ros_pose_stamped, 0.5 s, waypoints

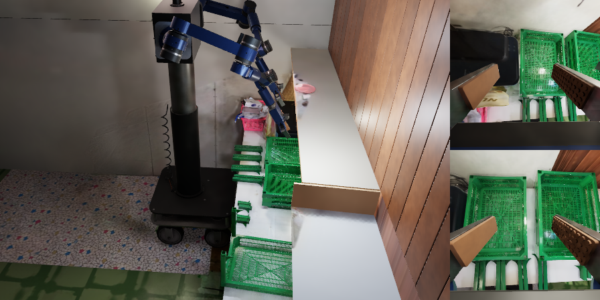R 546 -175 259, 53 -5 -85, -3 -100 4, 75. L 523 74 310, 54 -11 -84, -3 -99 11, 75. Base. Camera 364 -1967 1366, -7 82 -56, 100 9 0
right_pose: {position: {x: 0.5462, y: -0.1750, z: 0.2593}, orientation: {x: 0.961, y: -0.011, z: 0.277, w: 0.023}}
right_gripper: {position: 0.0754}
left_pose: {position: {x: 0.5228, y: 0.0742, z: 0.3104}, orientation: {x: 0.958, y: 0.003, z: 0.279, w: 0.059}}
left_gripper: {position: 0.0753}
base: {forward: 0.0000, left: 0.0000, turn_left: 0.000}

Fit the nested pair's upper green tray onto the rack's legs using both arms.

right_pose: {position: {x: 0.5482, y: -0.1748, z: 0.2553}, orientation: {x: 0.961, y: -0.012, z: 0.277, w: 0.023}}
right_gripper: {position: 0.0357}
left_pose: {position: {x: 0.5248, y: 0.0744, z: 0.3084}, orientation: {x: 0.958, y: 0.003, z: 0.280, w: 0.059}}
left_gripper: {position: 0.0606}
base: {forward: 0.0025, left: 0.0018, turn_left: 0.000}
